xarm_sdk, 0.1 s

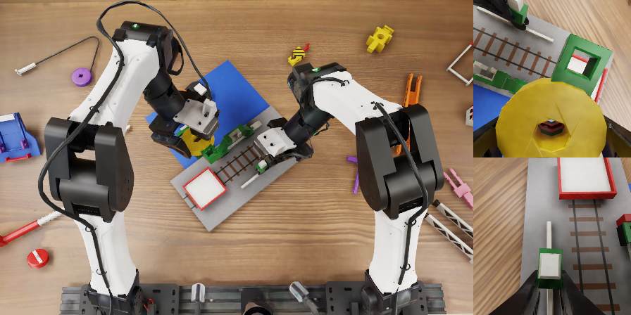R 285 -38 58, -42 57 -71, 80 60 1, 16. L 317 112 127, -38 -40 -83, -85 50 15, 68. Camera 29 21 890, 31 1 -95, -1 -100 -1
right.set_servo_cartesian([285.2, -37.7, 58.0, 179.5, -45.1, 126.9])
right.set_gripper_position(150)
left.set_servo_cartesian([316.6, 111.7, 126.5, 169.6, -32.3, -114.6])
left.set_gripper_position(645)

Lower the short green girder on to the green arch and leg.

right.set_servo_cartesian([283.2, -35.9, 57.5, 180.1, -45.0, 126.9])
right.set_gripper_position(0)
left.set_servo_cartesian([316.5, 111.6, 126.6, 169.7, -32.2, -114.6])
left.set_gripper_position(255)
